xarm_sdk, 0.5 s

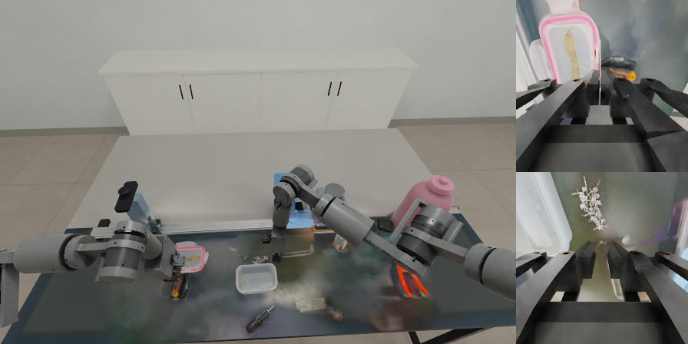R 499 -62 30, 1 1 -100, 99 -14 1, 17. L 425 257 79, 17 1 -99, -98 -5 -17, 2. Base. Camera 107 1 849, 70 0 -71, -1 -100 0
right.set_servo_cartesian([499.1, -62.4, 30.5, 179.5, -0.5, 82.2])
right.set_gripper_position(196)
left.set_servo_cartesian([425.4, 256.7, 78.5, -170.3, 0.1, -87.1])
left.set_gripper_position(21)
base.move(0.0, 0.0, 0.0)

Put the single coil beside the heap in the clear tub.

right.set_servo_cartesian([499.4, -61.4, 22.5, 179.4, -0.6, 82.3])
right.set_gripper_position(209)
left.set_servo_cartesian([425.3, 256.7, 78.4, -170.3, 0.1, -87.1])
left.set_gripper_position(0)
base.move(-0.1, -0.1, 0.0)
